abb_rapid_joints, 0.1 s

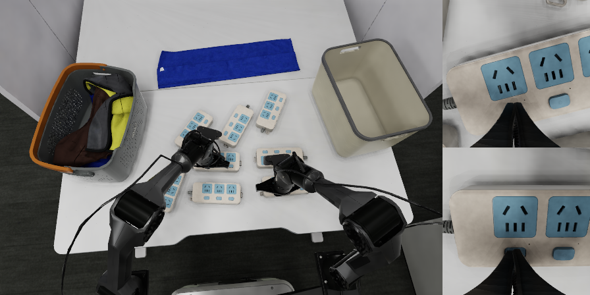R joints 27 104 -52 -2 47 30, 250 -174 41, -4 -1 -100, 1 -100 1, 0. L joints -34 124 -89 1 53 -14, 370 57 49, 11 -4 -99, -40 -92 0, 0. Camera 39 21 1004, 37 -2 -93, -9 -100 -2
T_ROB_R: MoveAbsJ [27.1,103.7,-51.9,-1.9,46.5,30.2], vmax, fine, tool0;
T_ROB_R: g_MoveTo 0.0;
T_ROB_L: MoveAbsJ [-34.0,124.2,-89.1,1.4,52.9,-14.3], vmax, fine, tool0;
T_ROB_L: g_MoveTo 0.0;

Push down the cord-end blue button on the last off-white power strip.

T_ROB_R: MoveAbsJ [26.7,105.0,-51.8,-1.5,46.6,29.6], vmax, fine, tool0;
T_ROB_L: MoveAbsJ [-34.0,125.9,-88.8,1.4,52.7,-14.7], vmax, fine, tool0;
